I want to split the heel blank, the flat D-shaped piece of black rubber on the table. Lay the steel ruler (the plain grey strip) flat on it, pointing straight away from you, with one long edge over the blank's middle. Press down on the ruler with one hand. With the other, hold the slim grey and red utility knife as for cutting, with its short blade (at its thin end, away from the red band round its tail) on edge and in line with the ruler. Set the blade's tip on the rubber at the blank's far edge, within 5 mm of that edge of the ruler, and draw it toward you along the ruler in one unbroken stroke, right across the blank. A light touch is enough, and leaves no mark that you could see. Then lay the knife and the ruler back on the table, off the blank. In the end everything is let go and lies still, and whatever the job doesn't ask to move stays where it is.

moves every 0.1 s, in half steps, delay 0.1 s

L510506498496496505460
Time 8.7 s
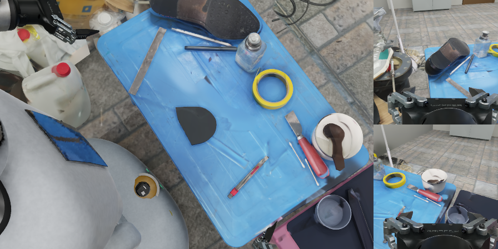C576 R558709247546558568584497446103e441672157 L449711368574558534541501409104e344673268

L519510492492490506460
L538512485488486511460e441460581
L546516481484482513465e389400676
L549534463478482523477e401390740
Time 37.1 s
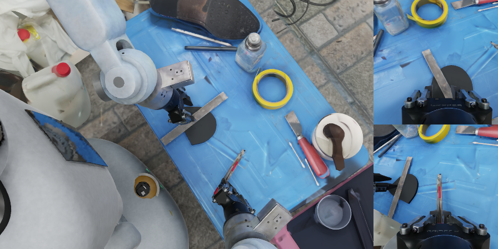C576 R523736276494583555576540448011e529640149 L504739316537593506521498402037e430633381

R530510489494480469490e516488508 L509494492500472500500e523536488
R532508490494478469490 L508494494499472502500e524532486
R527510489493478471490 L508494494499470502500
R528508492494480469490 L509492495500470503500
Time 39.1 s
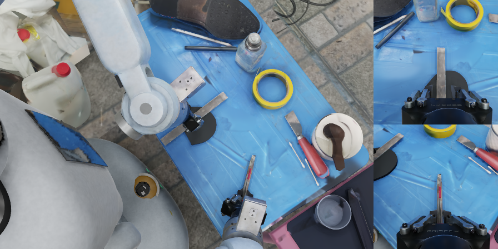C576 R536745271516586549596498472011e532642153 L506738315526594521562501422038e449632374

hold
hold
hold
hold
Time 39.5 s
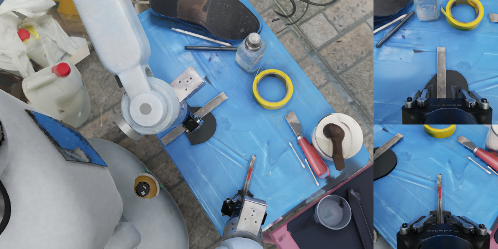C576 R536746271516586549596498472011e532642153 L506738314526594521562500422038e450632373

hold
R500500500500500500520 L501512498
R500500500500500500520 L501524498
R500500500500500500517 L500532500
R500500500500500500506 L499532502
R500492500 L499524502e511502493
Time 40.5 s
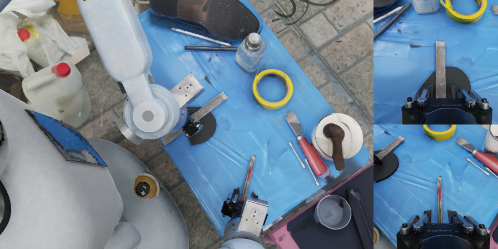C576 R536742271516586549596499472032e534637153 L506745314526594521562500421038e452633372

R523460491498498499511 L502502504
R533460485501500498517 L502502504500498500462
R537460484501500498512 L502502504500498500462
R535466480498500499513 L500504503500500500472
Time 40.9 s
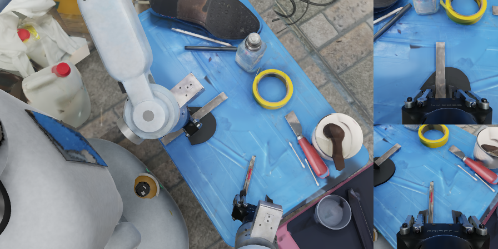C576 R541735268515586549596499472049e536624153 L506744314527594521562500422023e452633372

R535466485501500498508 L499504502500500500481e507492498
R529474487501500498505 L499502502502500501481e507492498
R525480489 L499502502502500501481
R512490495 L497492503
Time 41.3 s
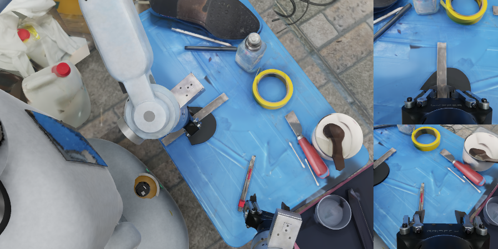C576 R547729265516586549596498472059e536612154 L506745314527594522562500421019e452632372

R507494498 L496482507
R503498500 L492472525
L495468537
L494476555
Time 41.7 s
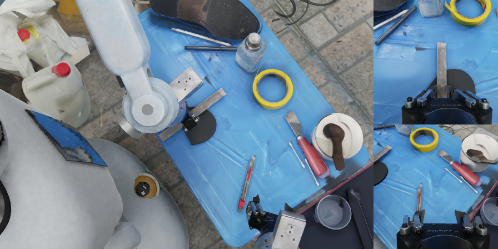C576 R547728265516586549596498472059e536610154 L504741319526594522562501422019e448629374

L492484560
L490490554
L491498542
L494504536
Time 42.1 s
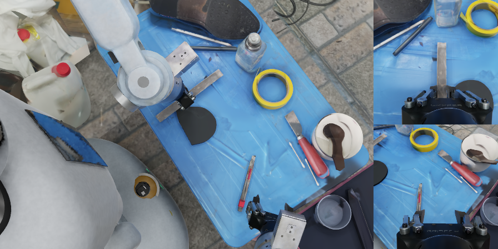C576 R548728265516586549596498472059e536610154 L502740329526594521562501422019e439625379

L493506533e467504512
L498504527e472506508
L499508514
L502510507
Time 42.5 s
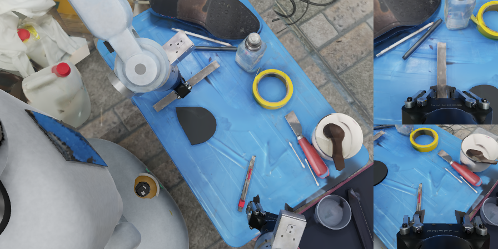C576 R548728265516586549596498472059e536610154 L501742335526594522562501422019e433626381

L501510506
L501510506
L502506504
L500508500
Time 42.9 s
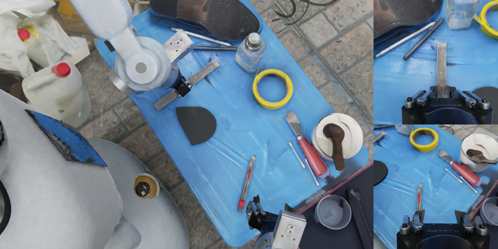C576 R548728265516586549596498472059e536610154 L501744336526594522562501422019e433626381

L501510498
L501510498
L504504498
L504498498
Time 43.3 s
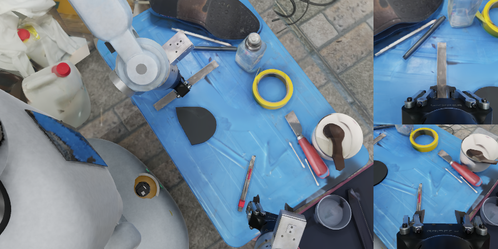C576 R548728265516586549596498472059e536610154 L501746336526594522562501422019e433627381

L503498497
L503498497
L503496497
L503496497
L503498497
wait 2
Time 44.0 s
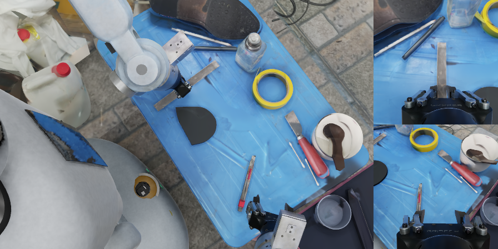C576 R548728265516586549596498472059e536610154 L501746336526594522562501422019e433627381

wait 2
L500500500500498500515
L500500500500498500515
L500498500500500500513
hold
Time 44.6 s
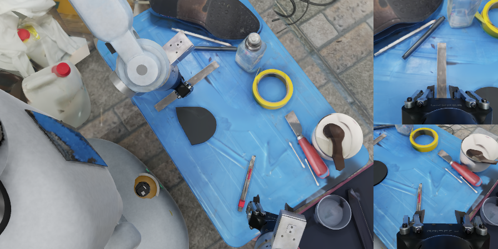C576 R548728265516586549596498472059e536610154 L501746336526594522563501422031e433627381

L499486502
L499474504
L495458512500500500510
L489448517500500500510
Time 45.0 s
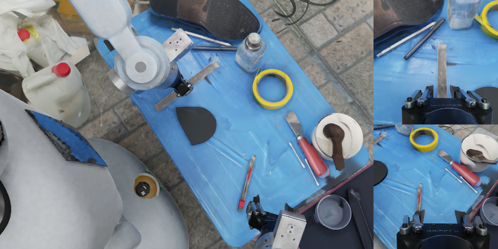C576 R548728265516586549596498472059e536610154 L500741337526594521562501422036e430624381

L479440532501500498518
L470436540501500498513e413470514
L465440546500498500514e403476511
L467446543498500499508
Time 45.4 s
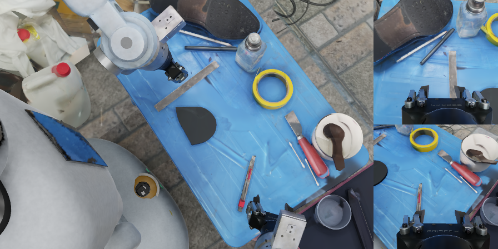C576 R548728265516586549596498472059e536610154 L494730344525594522562501422054e417618383

L474456535500500497505
L480466528
L487484513
L496496505
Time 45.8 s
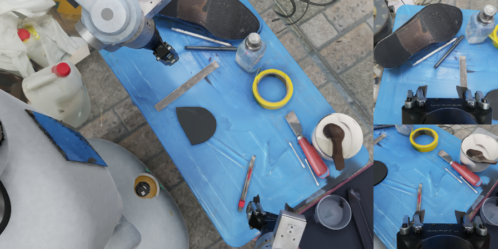C576 R548728265516586549596498472059e536610154 L490723350527594522563500422059e405615384

hold
hold
hold
hold
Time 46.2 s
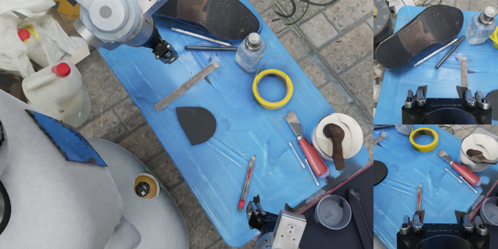C576 R548728265516586549596498472059e536610154 L490723350527594522563500422059e405615384

hold
hold
hold
hold
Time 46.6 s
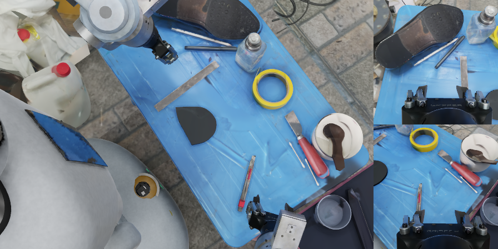C576 R548728265516586549596498472059e536610154 L490723350527594522562500422059e405615384

hold
hold
hold
hold
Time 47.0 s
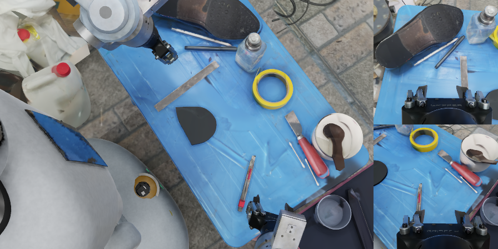C576 R548728265516586549596498472059e536610154 L490723350527594522562500422059e405615384

done
